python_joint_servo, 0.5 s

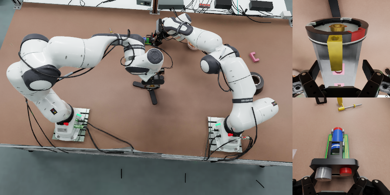R joints 28 69 5 -56 48 136 -94, 670 10 17, -1 68 -74, 100 1 -1, 78. L joints -43 6 -27 -120 22 127 91, 251 4 239, 26 3 -97, -10 99 1, 88. Camera -302 10 1276, 36 1 -93, 6 -100 1
right.servo_j([0.492, 1.209, 0.089, -0.982, 0.843, 2.377, -1.646])
right.gripper.move(0.078)
left.servo_j([-0.744, 0.098, -0.467, -2.095, 0.379, 2.217, 1.582])
left.gripper.move(0.088)

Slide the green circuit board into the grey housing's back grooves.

right.gripper.move(0.037)
left.servo_j([-0.742, 0.107, -0.470, -2.092, 0.382, 2.227, 1.572])
